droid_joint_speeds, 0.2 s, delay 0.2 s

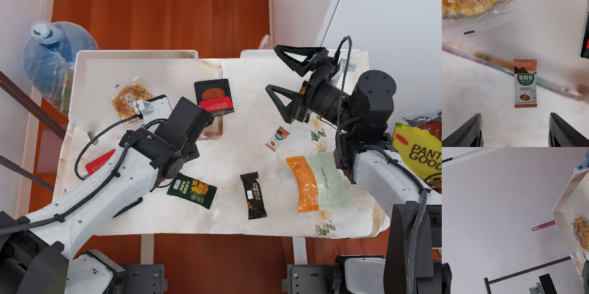R joints 1 85 33 42 -50 97, 372 -95 195, 62 77 -11, -27 8 -96, 97. L joints -33 82 47 -36 -19 -51, 273 114 68, 43 11 -90, 35 -94 6, 51. Camera 1 1 864, 32 1 -95, 0 -100 -1

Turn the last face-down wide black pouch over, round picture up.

[0.00, 0.00, 0.00, 0.00, 0.00, 0.00, 0.00, 0.19, -0.55, -0.14, -0.35, 0.02, 0.06, 0.07]
